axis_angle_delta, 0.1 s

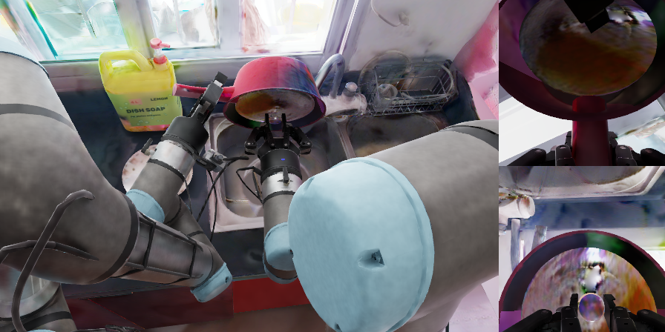R 462 -81 407, 99 1 -13, -1 100 0, 32. L 506 43 470, 91 -40 13, 29 37 -88, 37. Camera -7 0 954, 54 -4 -84, -2 -100 3

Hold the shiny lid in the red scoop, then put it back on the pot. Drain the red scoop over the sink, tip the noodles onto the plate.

right position: 0.0 -0.1 0.0; rotation: 0.03 -1.00 0.00 3.0; gripper: 0.0
left position: -0.3 0.0 0.2; rotation: 0.03 -1.00 0.00 3.0; gripper: 0.0
